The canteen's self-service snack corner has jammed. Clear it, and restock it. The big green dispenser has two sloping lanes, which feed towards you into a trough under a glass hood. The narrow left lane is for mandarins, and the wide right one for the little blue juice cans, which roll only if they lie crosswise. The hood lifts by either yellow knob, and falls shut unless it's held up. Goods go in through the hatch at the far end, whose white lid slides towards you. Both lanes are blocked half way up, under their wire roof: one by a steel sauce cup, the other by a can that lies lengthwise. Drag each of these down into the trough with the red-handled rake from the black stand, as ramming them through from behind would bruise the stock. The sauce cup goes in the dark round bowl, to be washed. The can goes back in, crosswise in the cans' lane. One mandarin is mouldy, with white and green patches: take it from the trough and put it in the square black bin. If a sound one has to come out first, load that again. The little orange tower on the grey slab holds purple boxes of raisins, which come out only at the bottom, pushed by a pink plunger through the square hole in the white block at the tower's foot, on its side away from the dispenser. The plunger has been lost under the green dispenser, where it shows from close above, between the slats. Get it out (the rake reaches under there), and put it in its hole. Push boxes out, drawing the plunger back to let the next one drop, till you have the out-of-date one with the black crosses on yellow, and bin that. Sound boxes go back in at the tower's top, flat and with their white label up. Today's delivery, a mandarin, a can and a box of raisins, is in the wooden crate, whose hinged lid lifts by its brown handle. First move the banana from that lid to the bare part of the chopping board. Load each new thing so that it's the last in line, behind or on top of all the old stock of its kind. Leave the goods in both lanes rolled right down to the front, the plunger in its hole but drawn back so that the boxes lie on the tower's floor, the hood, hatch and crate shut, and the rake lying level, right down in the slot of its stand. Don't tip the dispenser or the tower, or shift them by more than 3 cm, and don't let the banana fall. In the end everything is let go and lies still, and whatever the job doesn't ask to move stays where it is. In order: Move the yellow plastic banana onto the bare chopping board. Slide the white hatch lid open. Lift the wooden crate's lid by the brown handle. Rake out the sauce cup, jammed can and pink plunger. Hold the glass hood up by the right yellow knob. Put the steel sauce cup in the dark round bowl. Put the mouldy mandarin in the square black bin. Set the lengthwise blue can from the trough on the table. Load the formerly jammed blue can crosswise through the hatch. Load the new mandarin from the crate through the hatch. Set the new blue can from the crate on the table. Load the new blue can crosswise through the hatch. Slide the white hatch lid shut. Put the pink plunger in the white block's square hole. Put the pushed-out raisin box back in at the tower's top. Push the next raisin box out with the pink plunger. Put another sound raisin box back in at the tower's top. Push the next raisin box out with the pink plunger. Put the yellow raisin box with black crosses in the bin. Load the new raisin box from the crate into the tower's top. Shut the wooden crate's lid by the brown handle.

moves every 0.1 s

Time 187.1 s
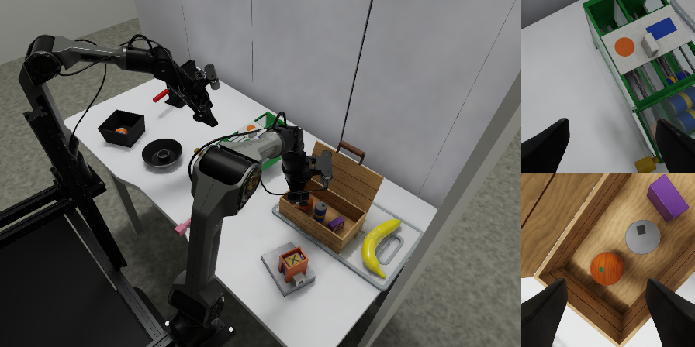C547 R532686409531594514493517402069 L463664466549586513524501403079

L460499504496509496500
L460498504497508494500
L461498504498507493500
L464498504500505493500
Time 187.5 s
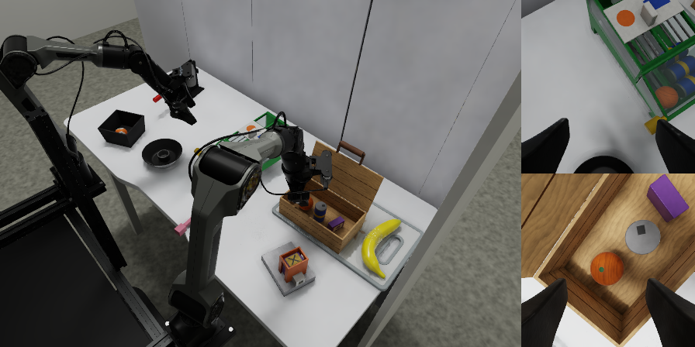C547 R532686409531594514493517402069 L449664468554584506515497401079

L470498504501503493500
L476498503501502493500
L481498503501501494500
L484498502500500495500
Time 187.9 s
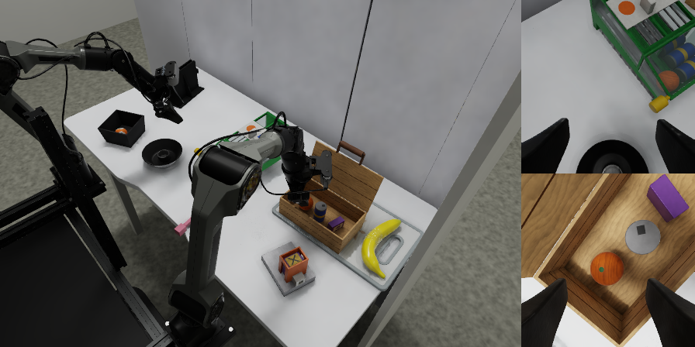C547 R532686409531594514493517402069 L441663469559581506513498401079

L489498502500500496500
L491498501500500496500
L492498501500499497500
L492498501501499497500
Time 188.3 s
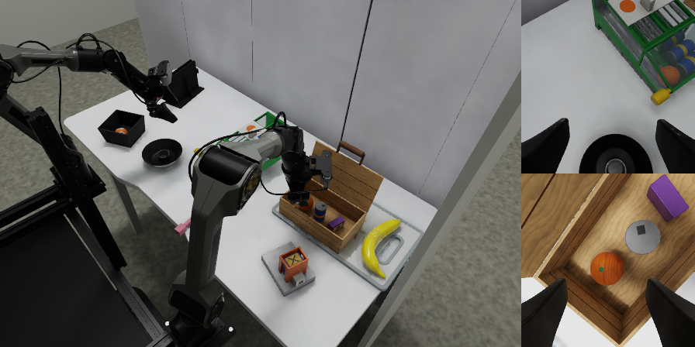C547 R532686409531594514493517402069 L437663469561579507512499401079

L492499501500499497500
L493499502500499496500
L495499501500499497500
L498499500
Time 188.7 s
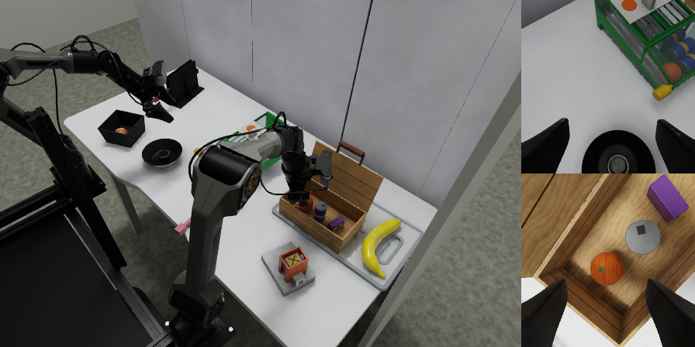C547 R532686409531594514493517402069 L435663469563577508512500401079

hold
hold
hold
hold
R501505501499500500495
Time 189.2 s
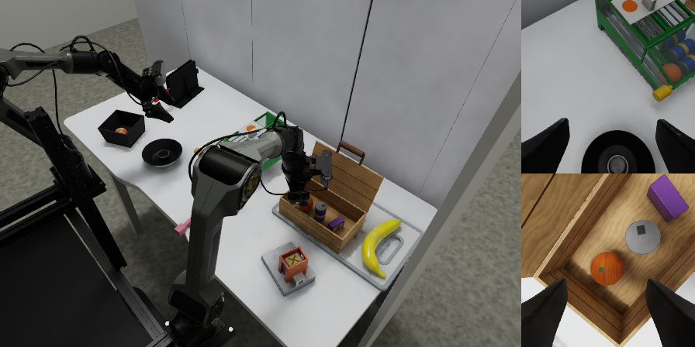C547 R532686410531594514493517402068 L435663469563577508513500401079

R503509502497499499495
R505518503495499499492
R508524504494498498492
R509526504496499498492
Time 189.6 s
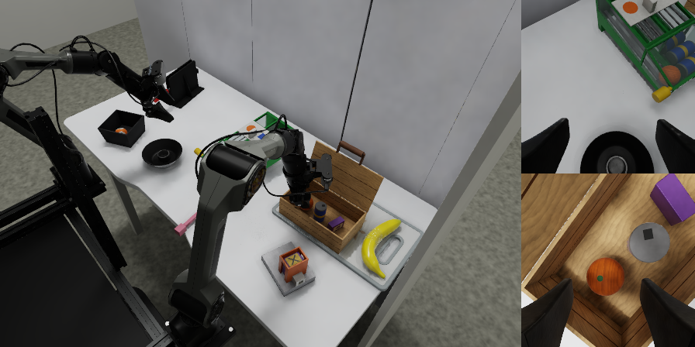C547 R533692410532594509495511401057 L435663469564577508514499401079

R509525503498499499492
R508518504501500499495
R507512504
R505507502
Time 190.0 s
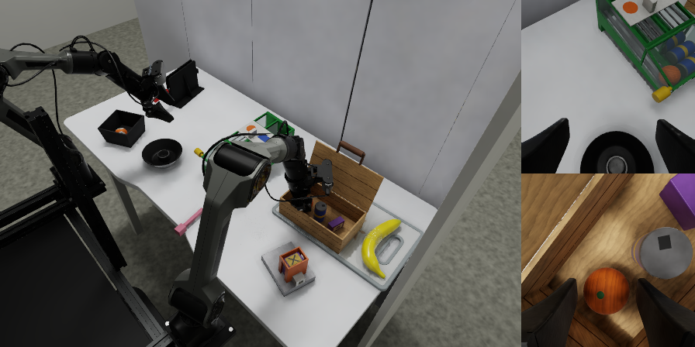C547 R535698411533594508496510401051 L435663469564577508514499401079

R504504500
R502503500501500500495
R501503500500500500495
R502503499500500500492
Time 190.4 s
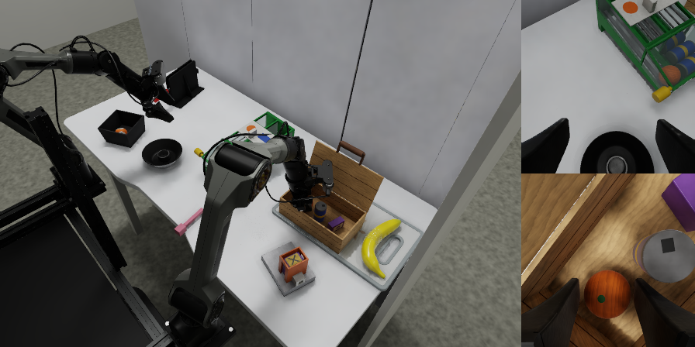C547 R535698411533594508495510401046 L435663469564577508514499401079

R502502499501500500492
R501501500501500500492
R502501500501500500492
R502501499501501500495
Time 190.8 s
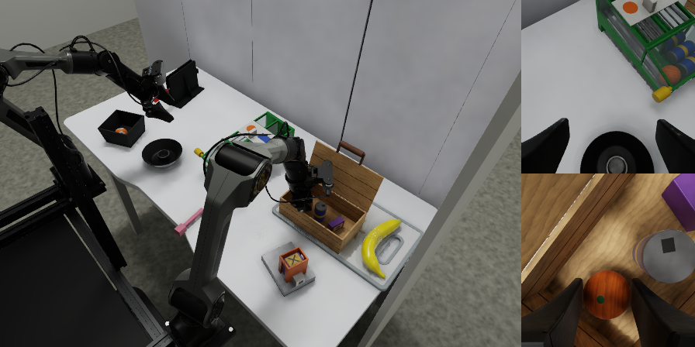C547 R535698411533594508495510401041 L435663469564577508514499401079

R502500500501500500495
R499493499501501500506
R496485498
R491469496
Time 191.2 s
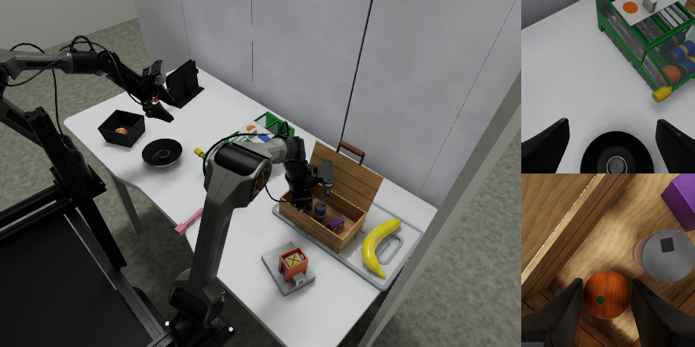C547 R535697411533594508495510401041 L435663469564577508514499401079

R487454496
R488454497
R491461498
R495477498
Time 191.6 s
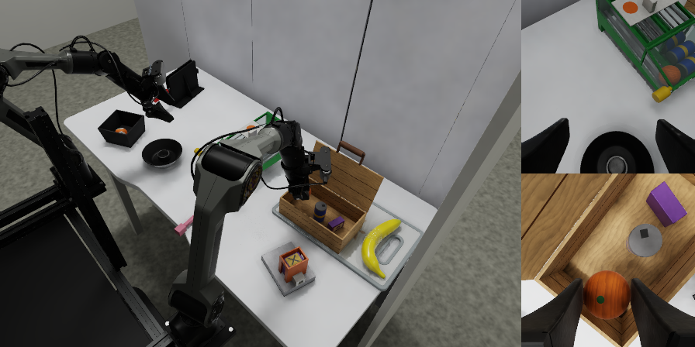C547 R532685410534594508494511401041 L435663469564577508514499401079

R497488499
R498493500
R498494500
R498494501
R499494501
R499494501
R499494501
R499495501
R499495501
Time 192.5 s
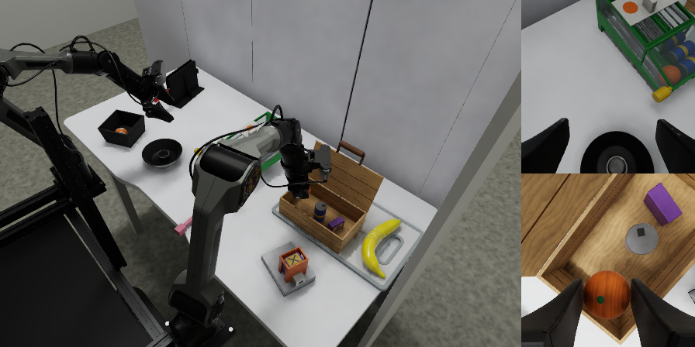C547 R532684410533594508494511401041 L435663469564577508514499401079

R499495501
R499495500
R499495500
R499496500
R499496500
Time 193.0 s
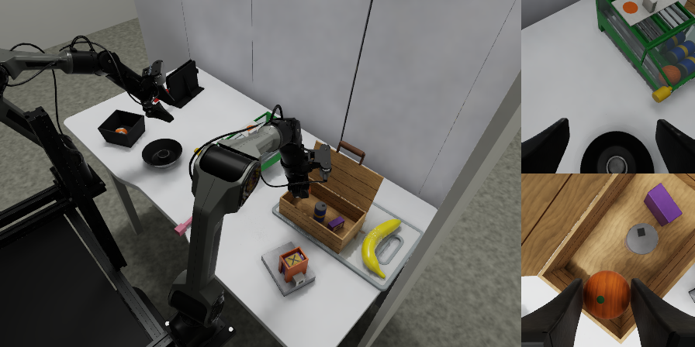C547 R532683410533594508494511401041 L435663469564577508514499401079

R499496500
R499497500
R499497500
R499496500
R499497500
R499497500
R499497500
R499496500
R497489506502497499500
R496483511503495497500
R492471523504489494500
R488462533505485491500
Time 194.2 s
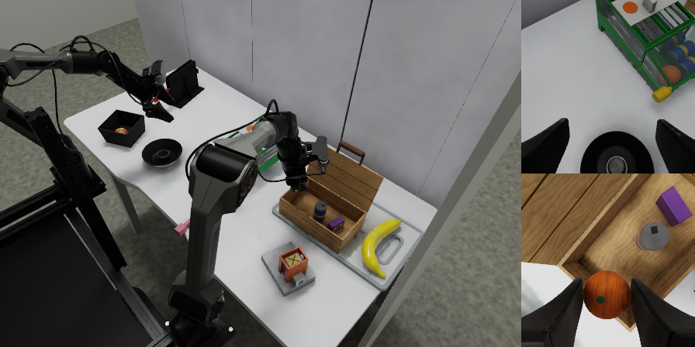C547 R529678415535593514502514401041 L435663469564577508514499401079

R487464538504483489500
R488469538503483489500
R490477533502485491500
R490484533500486491500
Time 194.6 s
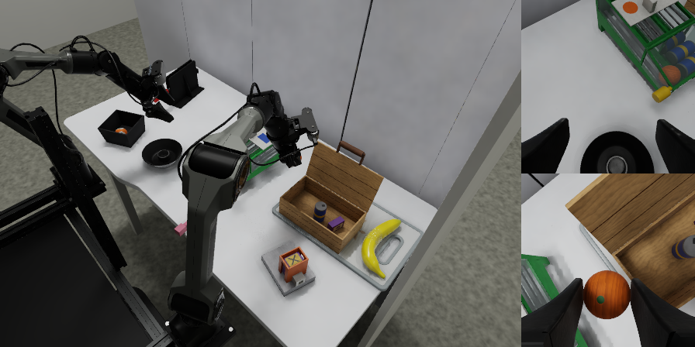C547 R525667427541588525521518404041 L435663469564577508514499401079

R489490536499486491500
R489492535498486491500
R488494537498487490500
R488494538498487490500
